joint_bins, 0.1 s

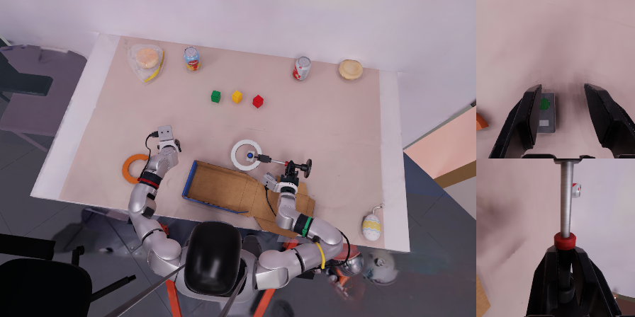R joints -56 -71 70 -36 17 69 -25, 365 -206 104, 96 -10 -26, 26 -1 96, 13. L joints -61 50 -43 33 -93 37 39, 434 257 33, 64 24 -72, 32 -95 -3, 44. Camera 2 -39 1057, 36 2 -93, 10 -99 2

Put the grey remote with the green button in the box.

128 128 128 128 128 128 128 0 133 133 130 122 124 129 129 135
